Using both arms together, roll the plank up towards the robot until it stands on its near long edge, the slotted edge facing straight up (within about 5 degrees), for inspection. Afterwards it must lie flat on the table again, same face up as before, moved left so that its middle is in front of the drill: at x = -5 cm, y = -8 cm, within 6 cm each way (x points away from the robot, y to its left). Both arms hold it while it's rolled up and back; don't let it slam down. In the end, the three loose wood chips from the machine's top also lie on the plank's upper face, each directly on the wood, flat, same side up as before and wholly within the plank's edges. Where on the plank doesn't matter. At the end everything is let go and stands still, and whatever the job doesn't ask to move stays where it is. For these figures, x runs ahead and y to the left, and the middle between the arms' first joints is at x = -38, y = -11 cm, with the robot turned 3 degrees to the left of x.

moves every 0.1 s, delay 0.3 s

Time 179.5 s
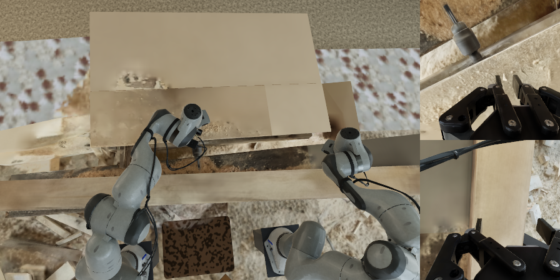C576 R657836296524591466510463408085e638716213 L471834347487599503408487536023e424729246

L499503500
L499503499
L499504500
L499503500
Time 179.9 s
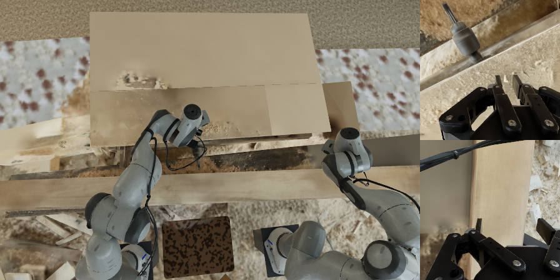C576 R657836296524591466510463408085e638716213 L471836347487599503408487536023e424730246

L499503500
L499502500
L499503500
L499502500
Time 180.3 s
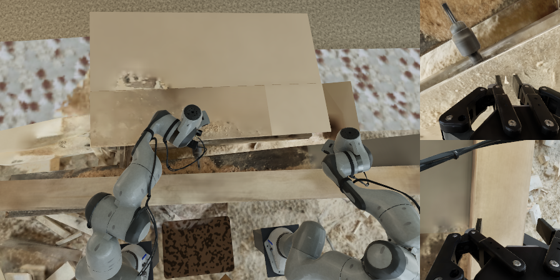C576 R657836296524591466510463408085e638716213 L471837347487599503408487536023e424730247

hold
hold
hold
L499501499
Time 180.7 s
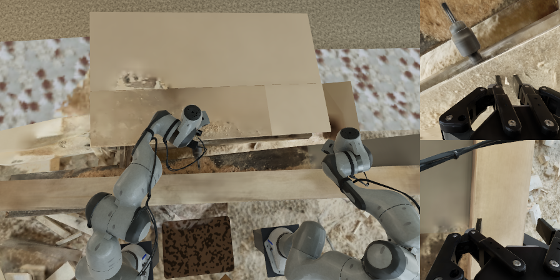C576 R657836296524591466510463408085e638716213 L471838347487599504408487536023e424730247

L499502499
L499502499
L499503499
L499503499
L499503499
L499503499
L499503499
L499503499
L499503499
L499503499
L499503499
L499503499
L499503499
L499503499
L499503499
L499503499
L499502499
L500501499
L500501499500499499476
L500501499500499499476
L499501499500500500479
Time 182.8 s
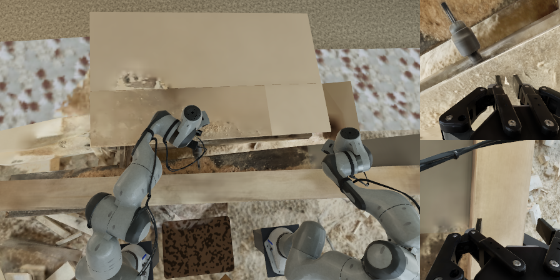C576 R657836296524591466510463408085e638716213 L471838347487599504408487536023e424730246

L499499500499500500488
L499499500499500500495
L500499500499500500495
L501499501500500500495
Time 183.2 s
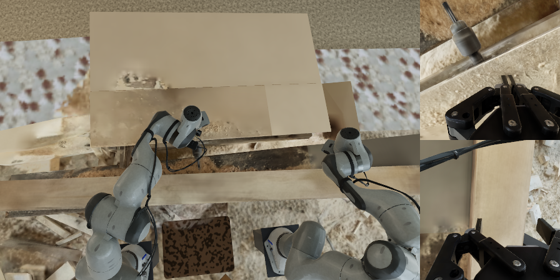C576 R657836296524591466510463408085e638716213 L471838347488599504407487535005e424730246

hold
hold
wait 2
L501498500
L501496500
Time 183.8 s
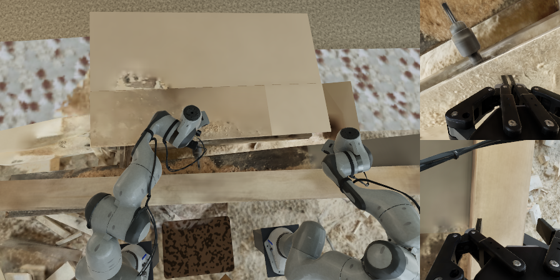C576 R657836296524591466510463408085e638716213 L471838347488599504407487535005e424730246

L501491499
L501487499
L502483498
L503481498
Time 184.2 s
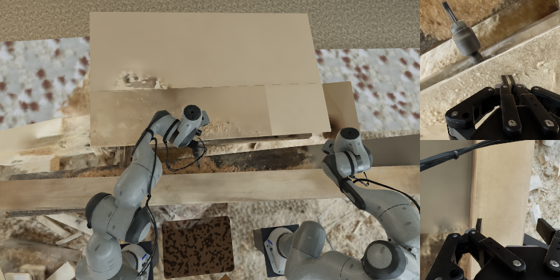C576 R657836296524591466510463408085e638716213 L471837347487599504407487535005e424729246

L502489498
L500496499
L500502499
hold
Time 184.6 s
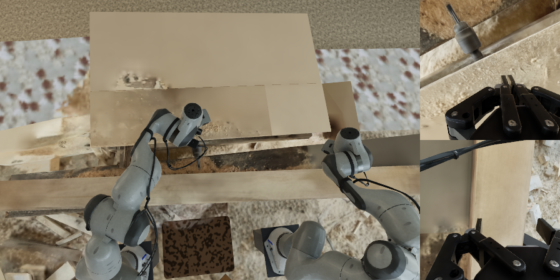C576 R657836296524591466510463408085e638716213 L472830347487599504407487535005e424728245

hold
hold
hold
hold
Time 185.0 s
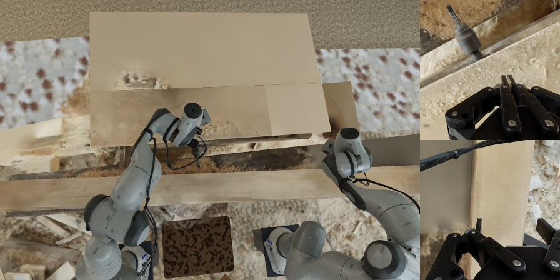C576 R657836296524591466510463408085e638716213 L472830347487599504407487535005e424728244

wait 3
L493501487500500499495
L485501474499500498495
L481501467
L482501469500500497495
L484503469
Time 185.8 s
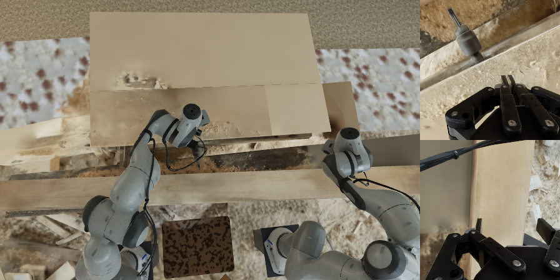C576 R657836296524591466510463408085e638716213 L469831342489599503407488535005e422724241

L482504470500500497495
L482504470
L484506470499500498495
L484507471499500498495
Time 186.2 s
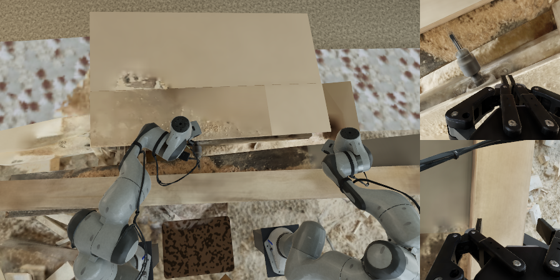C576 R657836296524591466510463408085e638716213 L462831329492600502407491535005e417716231

L484508472500500497495
L482511472
L484513472500501498495
L484513473
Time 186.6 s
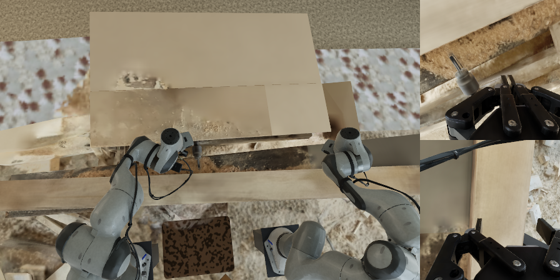C576 R657836296524591466510463408085e638716213 L455834317495600501406494535005e414711222

L484513474499500498495
L484513474
L484514474500500498495
L483514474
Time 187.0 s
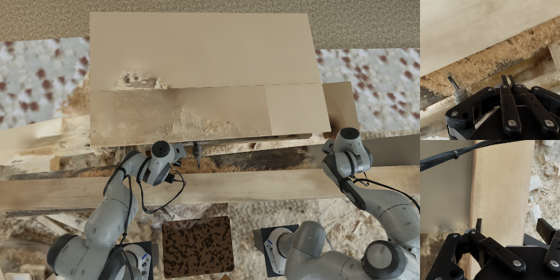C576 R657836296524591466510463408085e638716213 L449839307496600501407496536005e411708216

L484514475500500498495
L486515478
L488515481
L489515484500500499495
